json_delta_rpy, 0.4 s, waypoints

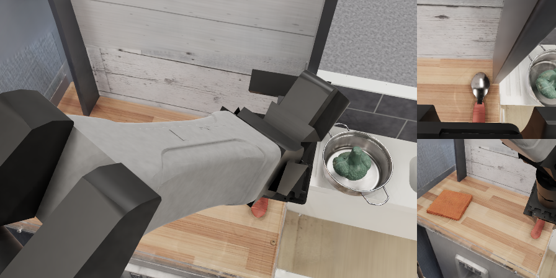R 312 -136 34, 58 -2 -81, 0 -100 3, 42. Camera -12 -128 603, 55 14 -82, 25 -97 0

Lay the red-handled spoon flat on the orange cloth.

{"arm": {"position": {"x": -15.8, "y": 10.0, "z": 25.0}, "rotation": {"roll": 2.1, "pitch": 2.8, "yaw": -0.4}}}
